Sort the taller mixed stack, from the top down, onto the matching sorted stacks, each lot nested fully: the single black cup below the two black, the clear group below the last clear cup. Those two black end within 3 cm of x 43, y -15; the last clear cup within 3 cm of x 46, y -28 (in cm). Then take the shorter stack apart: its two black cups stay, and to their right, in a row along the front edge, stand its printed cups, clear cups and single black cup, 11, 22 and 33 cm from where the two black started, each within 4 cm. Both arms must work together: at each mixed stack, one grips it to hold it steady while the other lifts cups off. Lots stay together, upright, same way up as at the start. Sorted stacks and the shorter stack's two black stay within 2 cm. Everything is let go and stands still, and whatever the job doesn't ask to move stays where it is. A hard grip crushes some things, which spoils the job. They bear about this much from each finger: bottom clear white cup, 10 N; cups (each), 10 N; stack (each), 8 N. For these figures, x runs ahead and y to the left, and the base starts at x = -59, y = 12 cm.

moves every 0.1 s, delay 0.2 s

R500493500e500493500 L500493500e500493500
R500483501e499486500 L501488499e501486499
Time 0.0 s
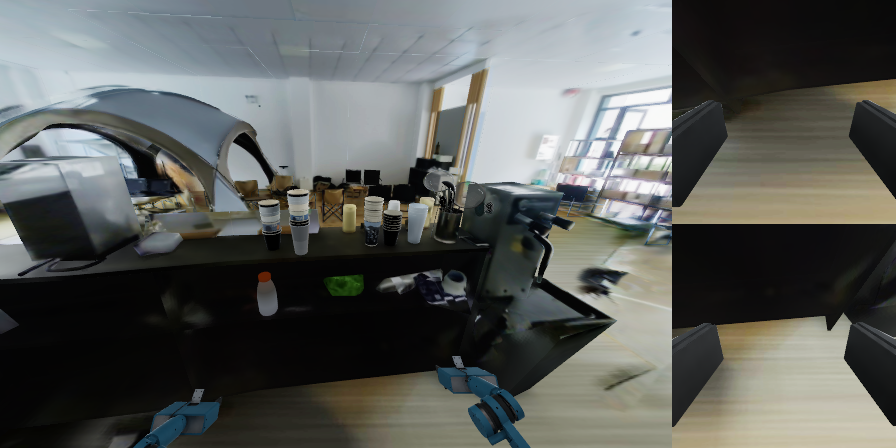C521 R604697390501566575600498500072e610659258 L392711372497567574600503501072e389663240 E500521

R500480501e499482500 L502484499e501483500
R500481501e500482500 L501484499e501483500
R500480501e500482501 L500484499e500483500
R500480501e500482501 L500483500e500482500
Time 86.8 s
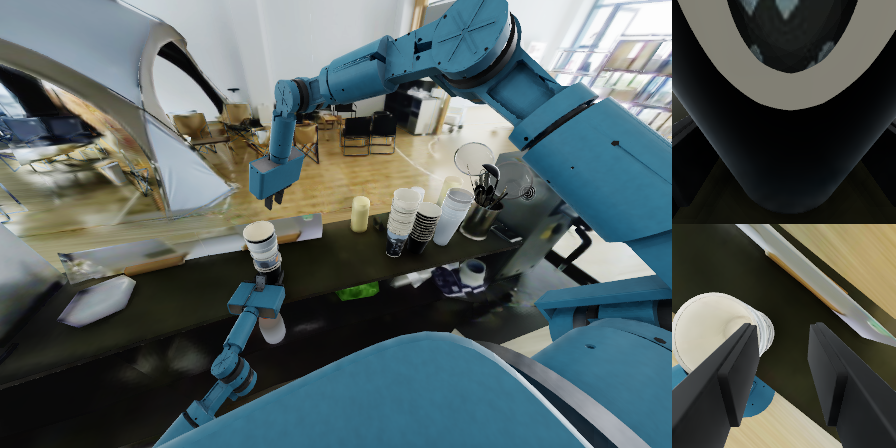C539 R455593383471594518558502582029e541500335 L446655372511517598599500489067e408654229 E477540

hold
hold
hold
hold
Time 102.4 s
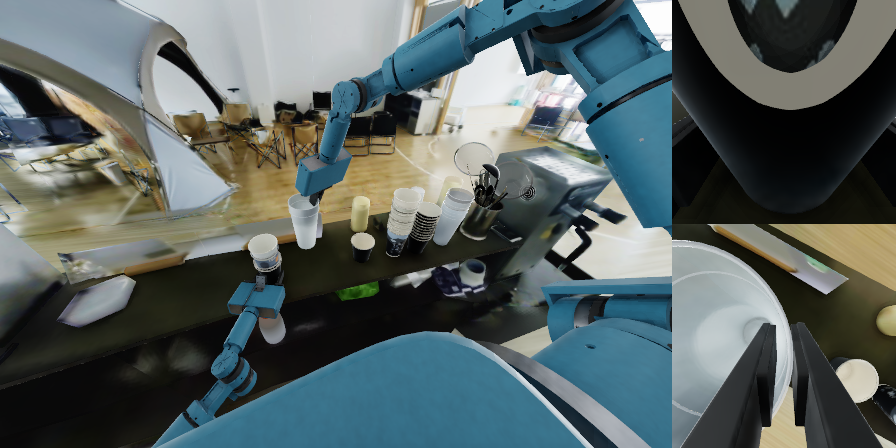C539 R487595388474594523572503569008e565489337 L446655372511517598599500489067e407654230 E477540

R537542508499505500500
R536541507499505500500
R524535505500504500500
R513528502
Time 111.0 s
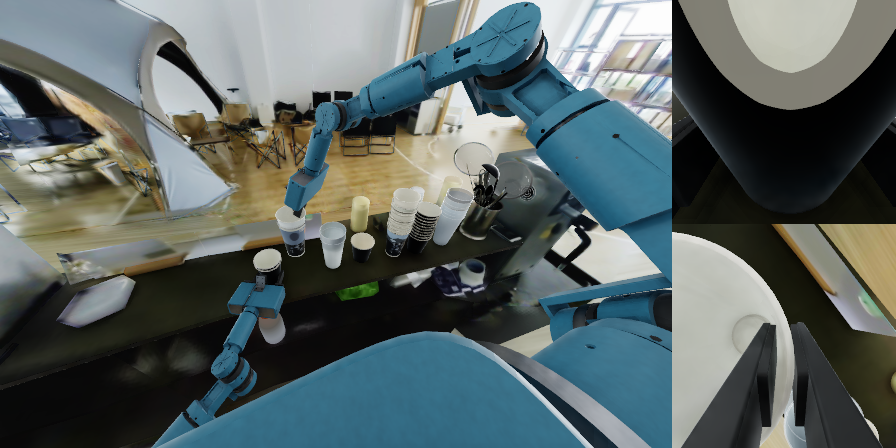C539 R473605387468594512540502592008e559503348 L446655372511517598599500489067e407654230 E477540

R503533500
R501533500
R500527499
R501522499
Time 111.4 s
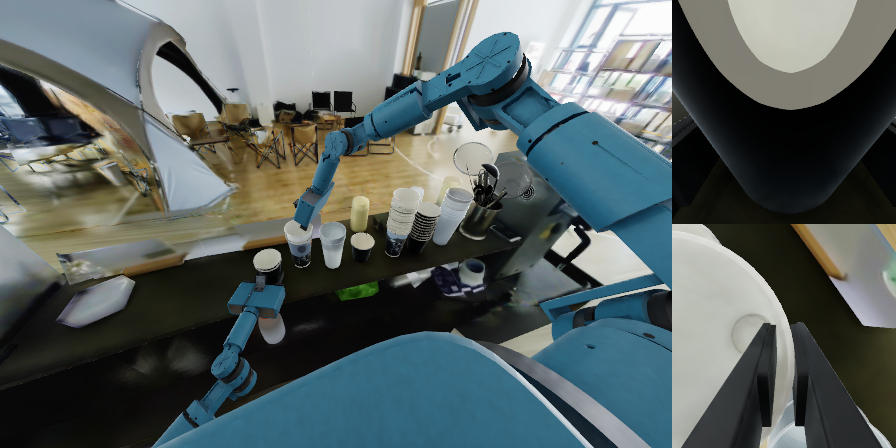C539 R476620388467594511538502592008e561509354 L446655372511517598599500489067e407654230 E477540

R501516499
R500512500
R500506500
R500502499
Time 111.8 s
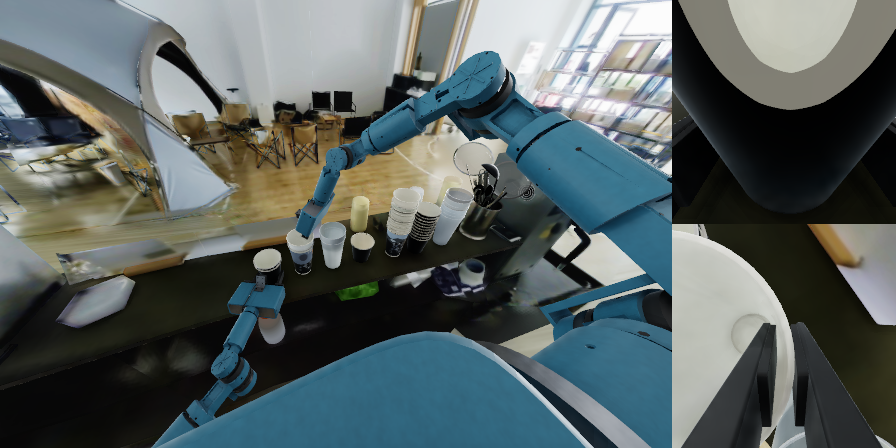C539 R476628388467594511538503592008e559514356 L446655372511517598599500489067e407654230 E477540

hold
hold
R500500500500500500513 L500500500500500500514
R500500500500500500513 L500500499500500500505
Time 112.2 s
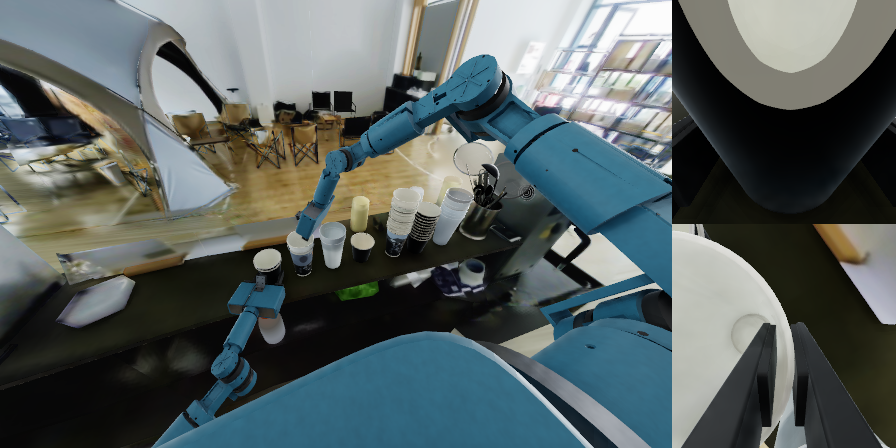C539 R476629388467594511538503592008e559515356 L446655372511517598599500489067e407654230 E477540

R500492500500500500506 L499498492
R500485500 L498496485
R500474501 L498495479
R500466501 L498494474
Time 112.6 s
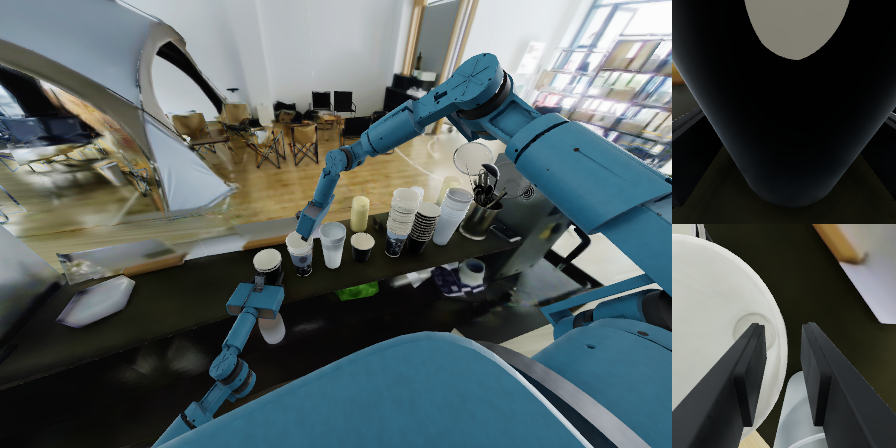C539 R476628387468594511538502592020e559514356 L446654370511517598599500489071e406654228 E477540

R499471501 L498493473
R499479500 L497493472
R500490500 L497488467e501506470
R500498500 L497487462e505506465
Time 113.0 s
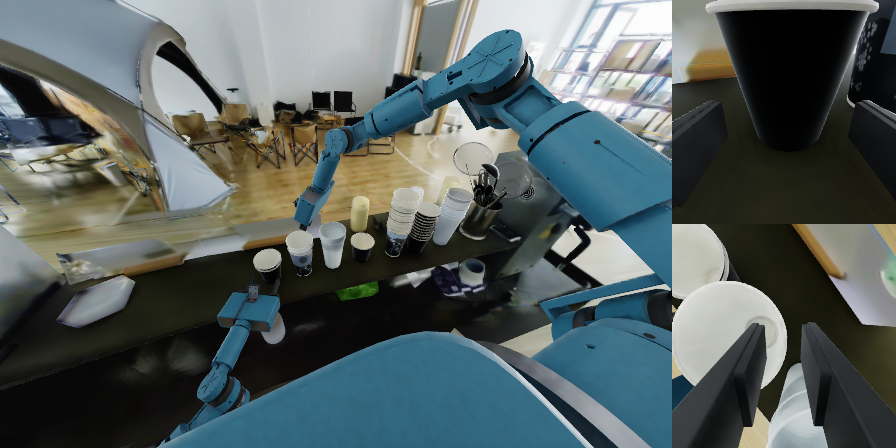C539 R476616387468594511538502592020e561508353 L445651360511517598599500489071e403656220 E477540

L497492471
L498494480
L499496490
L500499498e507501495
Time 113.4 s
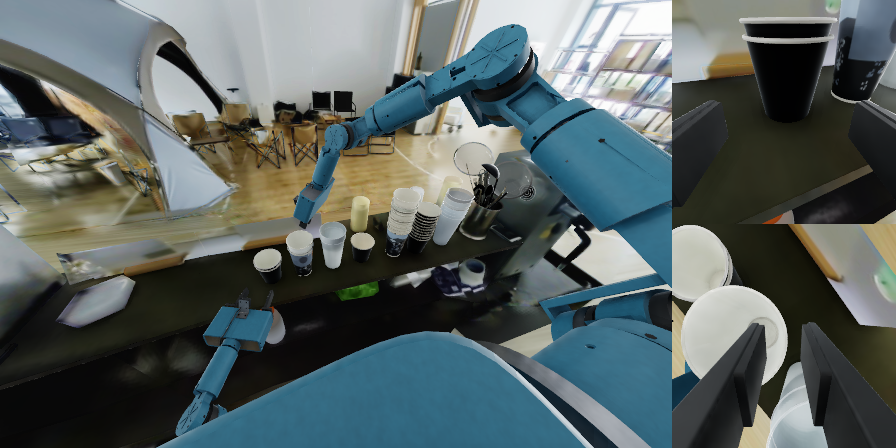C539 R476615388468594511538502592020e562507352 L443647347511517598599500489071e403658209 E477540

Le508501497
hold
hold
hold
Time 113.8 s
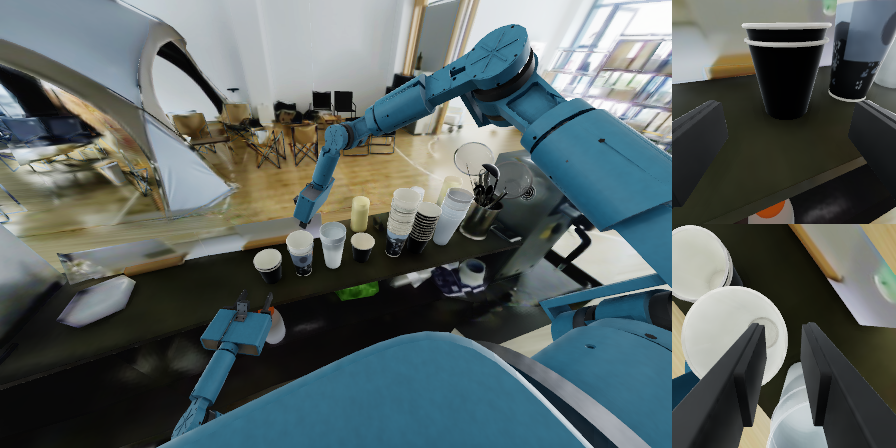C539 R476614388468594511538502592020e562507352 L443647345511517598599501489071e403658207 E477540

hold
hold
hold
hold
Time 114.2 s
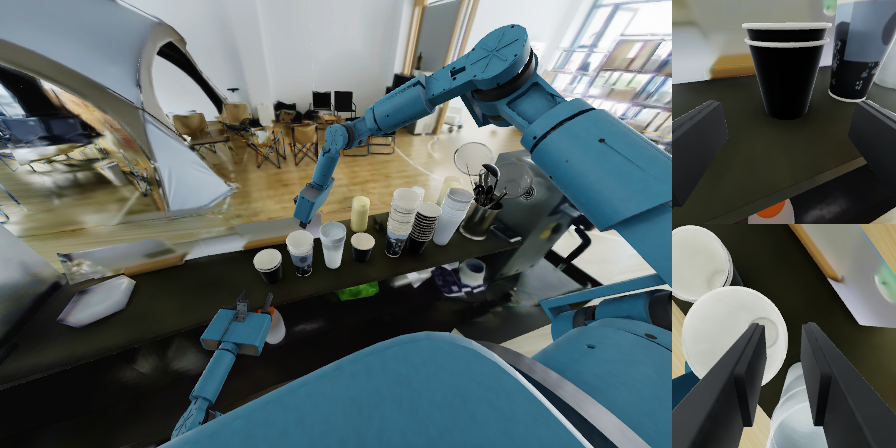C539 R476614388468594511538502592020e562507352 L443646345511517598599501489071e403658207 E477540

hold
hold
hold
hold
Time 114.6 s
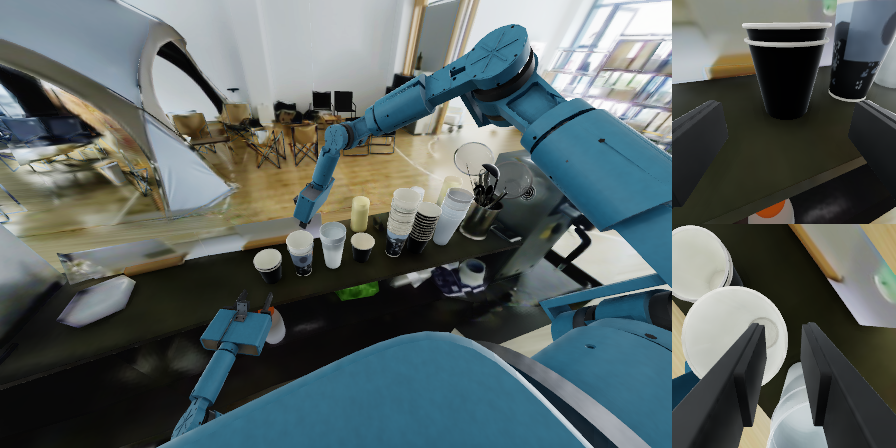C539 R476614388468594511538502592020e562507352 L443646345511517598599501489071e403658206 E477540

hold
hold
hold
hold
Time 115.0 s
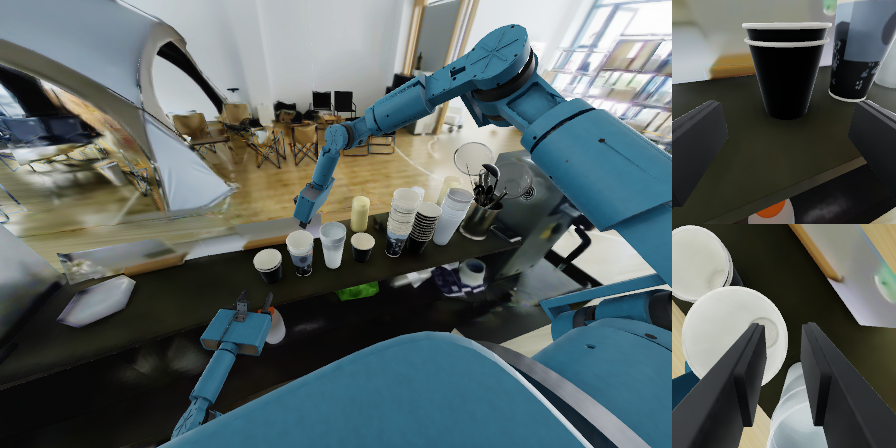C539 R476614388468594511538502592020e562507352 L443646345511517598599501489071e403658206 E477540

done
